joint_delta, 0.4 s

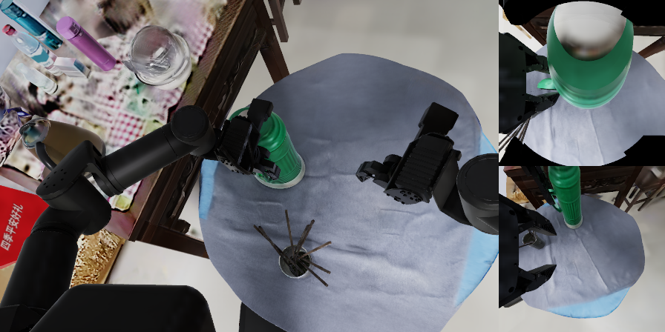R joints -62 -78 79 -122 -156 15 -57, 378 -234 288, 18 23 -96, -43 -86 -29, 75. L joints -69 23 -85 -77 143 49 75, 438 58 210, 6 3 -100, -25 -97 -5, 49. Camera 149 -210 1062, 32 33 -89, 10 -95 -31

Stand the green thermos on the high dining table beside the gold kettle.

R500500500500500500500501 L495467489575474528461458
